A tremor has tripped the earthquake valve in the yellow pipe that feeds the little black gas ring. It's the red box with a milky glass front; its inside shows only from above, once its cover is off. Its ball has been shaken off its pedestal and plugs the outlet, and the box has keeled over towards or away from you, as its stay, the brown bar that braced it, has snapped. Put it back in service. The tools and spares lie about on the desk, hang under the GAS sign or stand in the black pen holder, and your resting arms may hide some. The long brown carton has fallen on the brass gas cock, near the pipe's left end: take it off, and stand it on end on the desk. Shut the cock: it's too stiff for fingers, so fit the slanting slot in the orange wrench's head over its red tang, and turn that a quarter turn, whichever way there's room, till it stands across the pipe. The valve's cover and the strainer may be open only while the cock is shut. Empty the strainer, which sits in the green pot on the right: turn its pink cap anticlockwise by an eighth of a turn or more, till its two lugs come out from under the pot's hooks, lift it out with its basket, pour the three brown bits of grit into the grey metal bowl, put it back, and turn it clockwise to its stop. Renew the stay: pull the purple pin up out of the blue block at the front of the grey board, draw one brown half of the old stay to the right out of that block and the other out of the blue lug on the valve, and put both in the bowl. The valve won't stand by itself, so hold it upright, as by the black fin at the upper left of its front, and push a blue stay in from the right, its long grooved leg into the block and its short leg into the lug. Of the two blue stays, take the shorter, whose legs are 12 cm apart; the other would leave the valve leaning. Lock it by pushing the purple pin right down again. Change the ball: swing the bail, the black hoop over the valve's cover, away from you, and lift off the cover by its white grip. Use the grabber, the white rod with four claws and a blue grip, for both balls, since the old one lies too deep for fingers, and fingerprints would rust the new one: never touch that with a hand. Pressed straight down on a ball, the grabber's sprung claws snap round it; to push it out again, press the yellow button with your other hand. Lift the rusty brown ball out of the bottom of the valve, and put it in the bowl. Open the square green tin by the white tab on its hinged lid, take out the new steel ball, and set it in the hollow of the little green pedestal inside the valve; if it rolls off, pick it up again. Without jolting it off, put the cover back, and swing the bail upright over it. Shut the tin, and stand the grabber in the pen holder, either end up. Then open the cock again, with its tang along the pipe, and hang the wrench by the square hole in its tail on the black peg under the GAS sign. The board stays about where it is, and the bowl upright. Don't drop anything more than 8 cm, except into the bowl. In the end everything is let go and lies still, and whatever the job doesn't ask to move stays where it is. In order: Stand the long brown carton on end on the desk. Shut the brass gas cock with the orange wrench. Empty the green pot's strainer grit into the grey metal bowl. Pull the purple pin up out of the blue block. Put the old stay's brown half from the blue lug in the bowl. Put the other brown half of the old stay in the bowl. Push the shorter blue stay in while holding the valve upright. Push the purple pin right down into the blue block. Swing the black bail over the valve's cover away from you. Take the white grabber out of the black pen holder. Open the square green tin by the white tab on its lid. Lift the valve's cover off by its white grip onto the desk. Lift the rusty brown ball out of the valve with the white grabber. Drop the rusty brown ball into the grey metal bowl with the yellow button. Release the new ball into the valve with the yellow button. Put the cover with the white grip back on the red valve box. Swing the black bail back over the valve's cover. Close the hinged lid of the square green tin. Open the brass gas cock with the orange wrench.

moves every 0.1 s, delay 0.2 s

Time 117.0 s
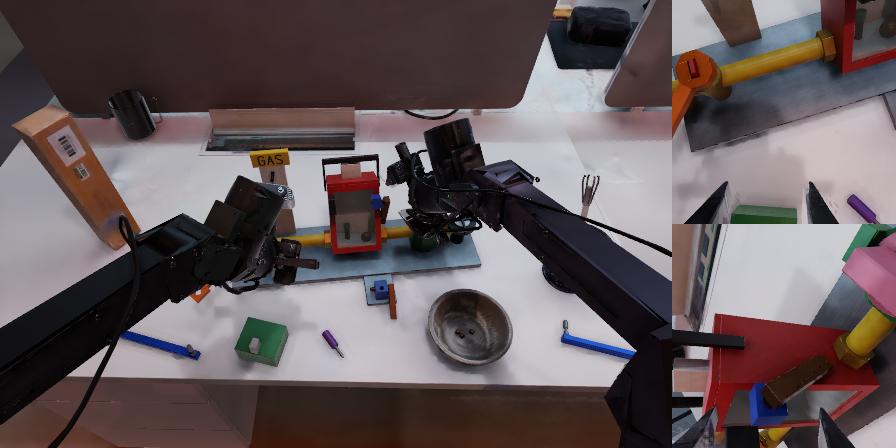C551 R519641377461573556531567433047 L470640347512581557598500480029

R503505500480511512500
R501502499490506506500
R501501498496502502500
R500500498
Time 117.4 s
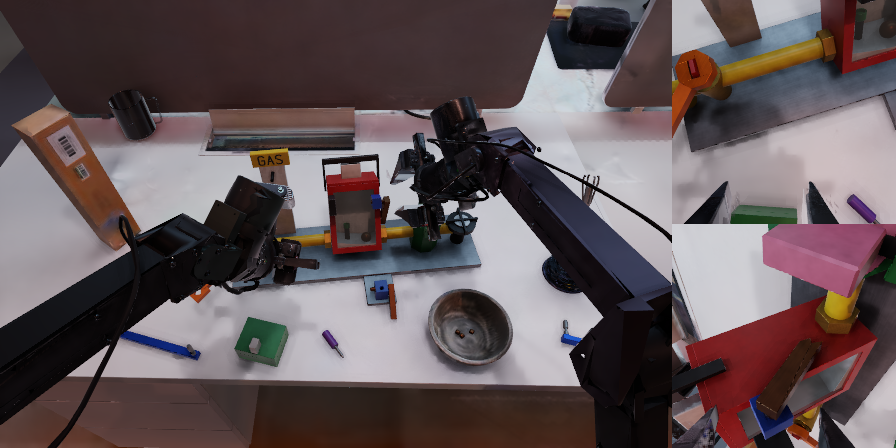C551 R519643378455578543507551414047 L470640347512581557598500480029

hold
hold
R500501498
hold
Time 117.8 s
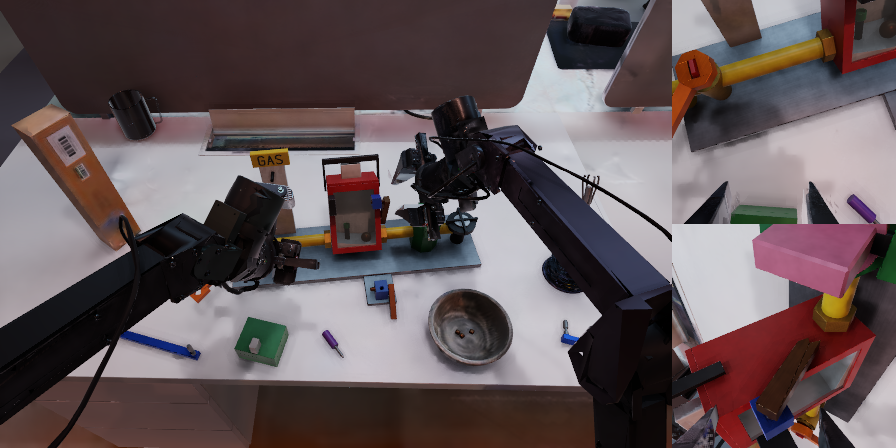C551 R519643378455579543507550414047 L470640347512581557598500480029

hold
hold
R497504502
R494508505
R491512507
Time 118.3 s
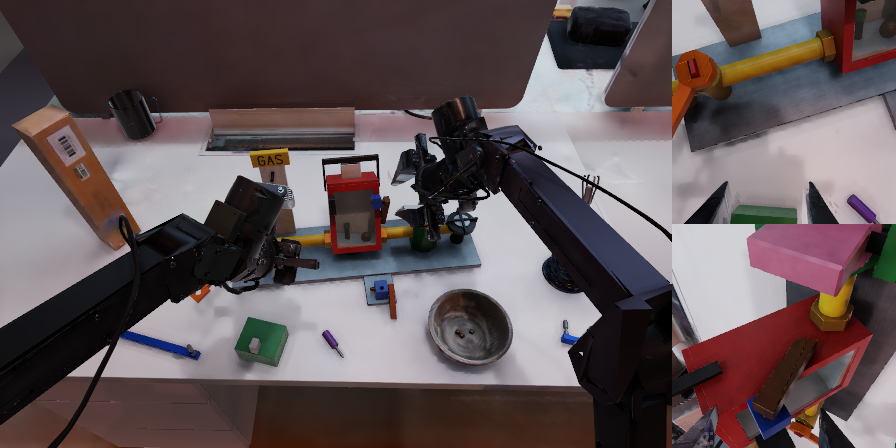C551 R519643378455579542507550414047 L470640347512581557598500480029

R491513508
R493510508
R495507507
R498503505501501500460
